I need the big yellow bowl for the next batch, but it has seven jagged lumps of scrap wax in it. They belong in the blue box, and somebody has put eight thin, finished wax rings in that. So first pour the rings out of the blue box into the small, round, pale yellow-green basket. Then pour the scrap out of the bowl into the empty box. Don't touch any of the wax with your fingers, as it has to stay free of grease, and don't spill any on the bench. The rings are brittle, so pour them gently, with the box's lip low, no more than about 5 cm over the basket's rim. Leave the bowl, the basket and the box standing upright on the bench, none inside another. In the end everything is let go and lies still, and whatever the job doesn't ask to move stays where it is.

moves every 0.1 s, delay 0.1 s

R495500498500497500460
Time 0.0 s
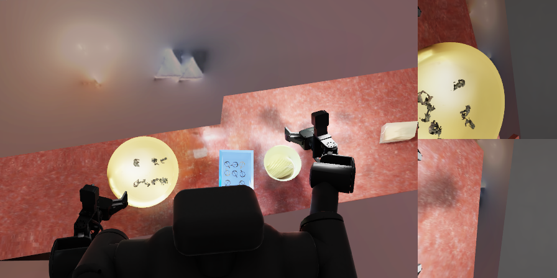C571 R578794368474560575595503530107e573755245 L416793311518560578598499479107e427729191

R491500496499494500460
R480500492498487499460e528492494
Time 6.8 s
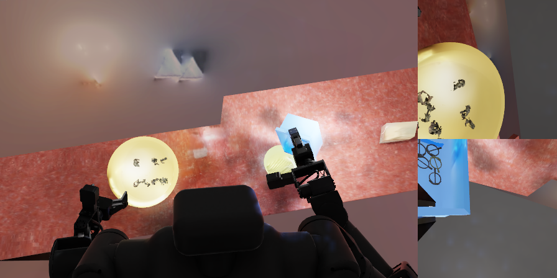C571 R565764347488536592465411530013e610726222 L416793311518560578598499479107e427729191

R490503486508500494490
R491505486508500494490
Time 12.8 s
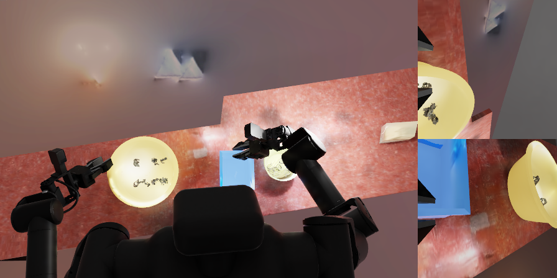C571 R522807343427568493500511599029e592746269 L410800334556552565580447473045e399737224

R502494501500500500516 L518520508499500499492
R504489501501500500505 L513514506500500499492
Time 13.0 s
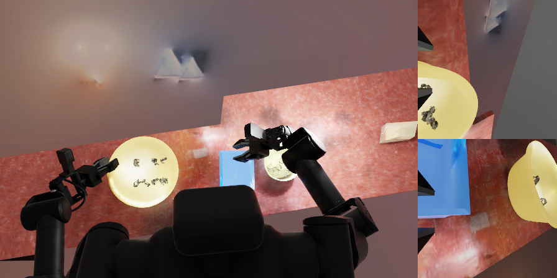C571 R522807342427568492500511599043e593746269 L414804336557552564580446473042e401740226

R511479503 L506507504500500500482
R517473504 L503503501500500500486
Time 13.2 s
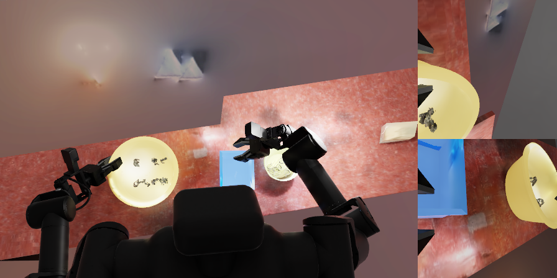C571 R523803343427568492500511599044e594745269 L415806337557552564580446473033e402741227

R527470510501502500500 L500500501500500501484
R536471514501504500500 L500500500500500501490
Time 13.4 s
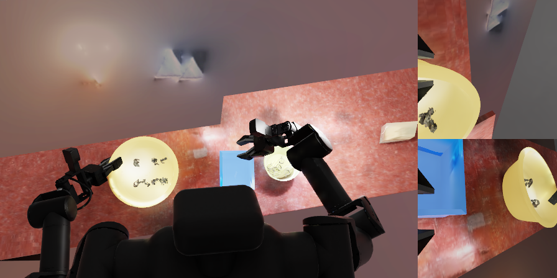C571 R527797344427568493500511599044e597744269 L415806337556552564580446473023e402741227

R549477521501507499500 L500500500500500500487
R556482526501508499500 L499500500500500500491
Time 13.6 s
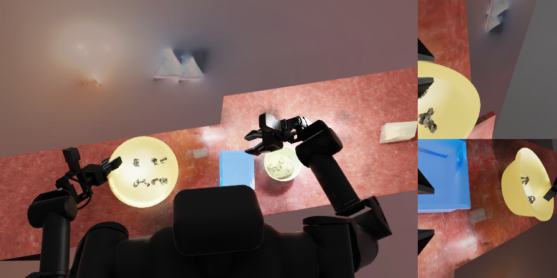C571 R536792348427568496505510599044e601741269 L415806337556552564580446473018e402741227

R562485529501509499500 L503493502501500501482
R564485531502510499500 L506486504502500501482
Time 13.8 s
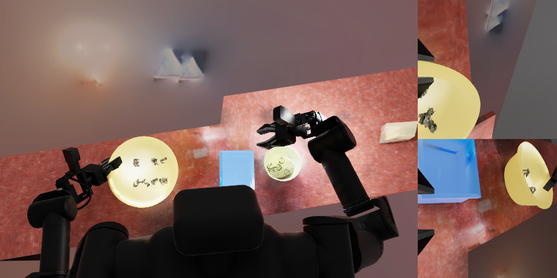C571 R548789354427568501510510599044e604739270 L416806337556552564580447473018e402741227

R559486529502509498500 L517474510505501502482
R554487526501508499500 L526467515508502504490
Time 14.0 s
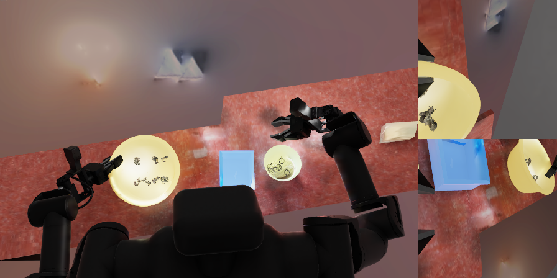C571 R560787360428569506517509598044e606736272 L418801339555552565581449472018e402741226

R539489520501506500500 L540461520511504504490
R529492514501505499500 L547460522512504505490
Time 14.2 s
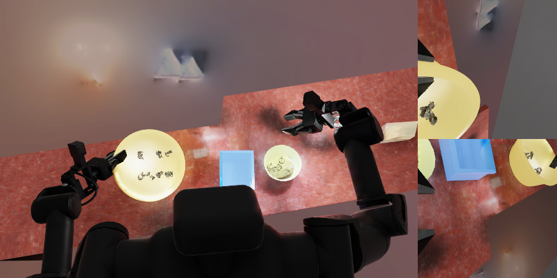C571 R568785364428569509521509597044e607735274 L425794343555549568582454467018e404742226

R514495507 L553458523514505505490
R506497503 L554457523514505505490
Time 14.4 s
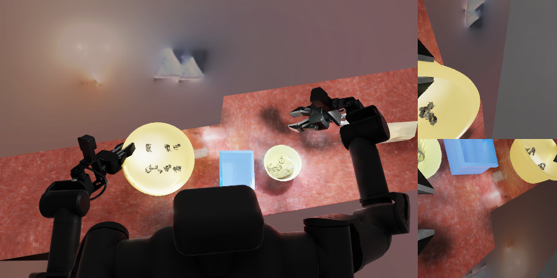C571 R571784366429569511523508597044e608734274 L435786348555545571583462460017e405743227

R502499501 L555457521514505505490
R502499501 L556456520514505505490
